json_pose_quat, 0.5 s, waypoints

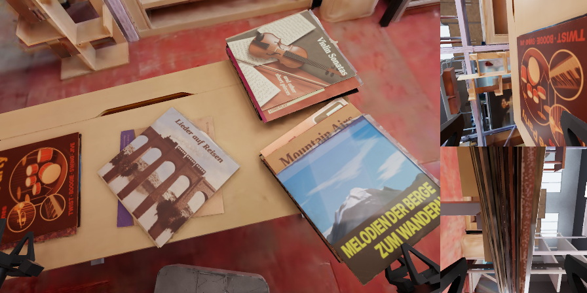R 324 -497 40, 88 47 -2, 2 0 100, 90. L 267 434 114, 96 10 -27, -27 -2 -96, 90. Camera 280 -152 725, 37 14 -92, 11 -99 -10
{"right": {"position": [0.324, -0.497, 0.040], "rotation": [0.357, 0.368, 0.612, 0.602], "gripper": 0.090}, "left": {"position": [0.267, 0.434, 0.114], "rotation": [0.452, -0.590, 0.534, -0.403], "gripper": 0.090}}

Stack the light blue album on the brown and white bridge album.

{"right": {"position": [0.327, -0.495, 0.044], "rotation": [0.360, 0.365, 0.606, 0.608]}, "left": {"rotation": [0.452, -0.590, 0.534, -0.404]}}
